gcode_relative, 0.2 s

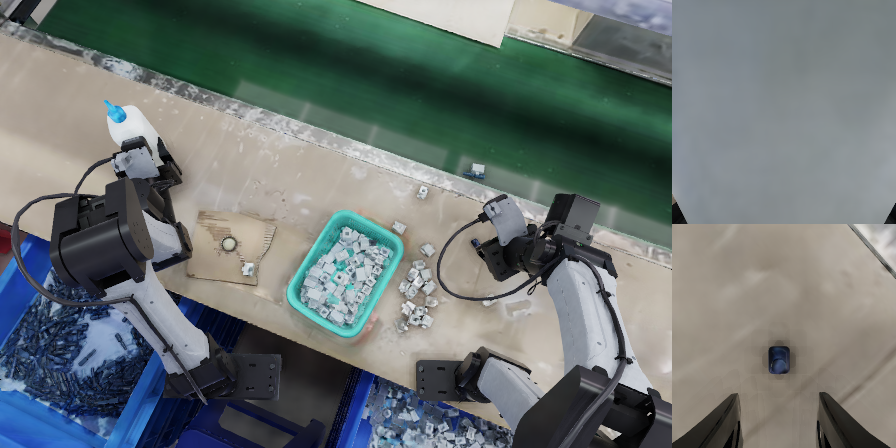R 245 -271 50, 35 20 -91, 48 -88 0, 38. L 438 419 57, 92 36 -13, 36 -93 -1, 61. Camera 48 20 814, 30 1 -96, 2 -100 0

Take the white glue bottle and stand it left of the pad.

T1 G91 G1 X0.0 Y0.0 Z0.0 A0.0 B0.0 C0.0 S36.9
T2 G91 G1 X0.0 Y0.0 Z0.0 A0.1 B-0.1 C0.1 S20.7
